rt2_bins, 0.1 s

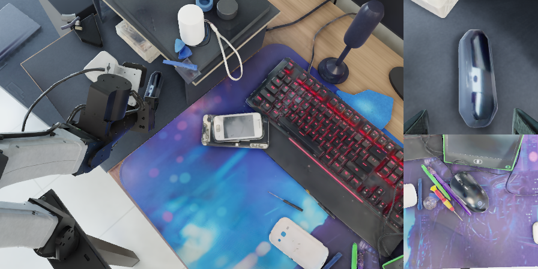R 276 -278 312, 45 0 -90, -2 -100 -1, 98. L 299 361 39, 66 36 -66, 56 -82 11, 57. Camera 159 8 746, 24 27 -93, 75 -66 0

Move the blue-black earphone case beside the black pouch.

0 128 128 128 128 128 128 0 130 129 125 128 128 128 109
